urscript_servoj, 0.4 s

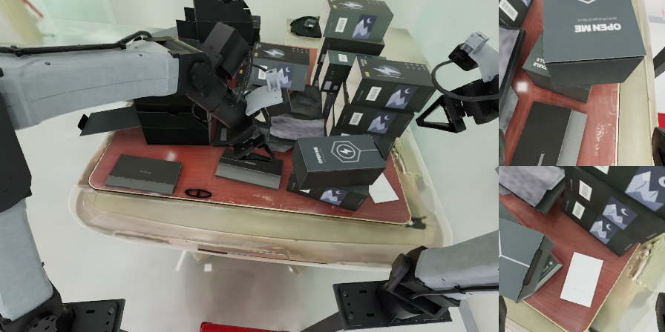R joints -36 80 83 -75 -30 -56, 277 -408 249, 51 24 -82, 42 -91 0, 98. L joints -43 111 94 -40 33 39, 292 -84 170, -4 -71 -71, -100 4 2, 98. Camera -77 0 555, 61 -8 -79, -7 -100 4
servoj([-0.6223, 1.3901, 1.4571, -1.3168, -0.5154, -0.9744]) # right
rq_move(1) # right
servoj([-0.7495, 1.9391, 1.6359, -0.7014, 0.5730, 0.6823]) # left
rq_move(1) # left

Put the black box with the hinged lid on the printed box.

rq_move(0) # right
servoj([-0.7445, 1.8816, 1.6260, -0.6983, 0.5837, 0.7158]) # left
rq_move(0) # left
